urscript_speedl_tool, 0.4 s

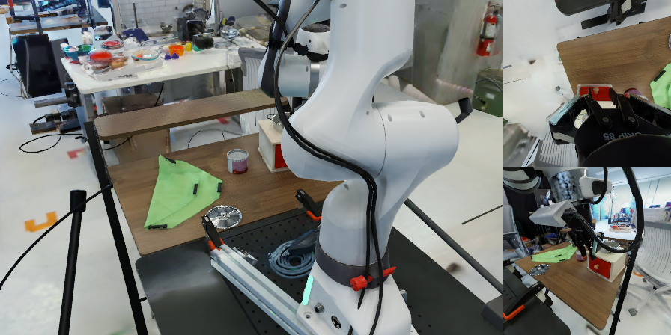R 141 609 1118, -1 98 21, -96 5 -27, 44. Camera 743, 0 53 85, 100 0 0

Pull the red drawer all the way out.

speedl(in_tool([-0.024, 0.003, 0.121, 0.01, -0.06, 0.01]), a=5)
rq_move(130)
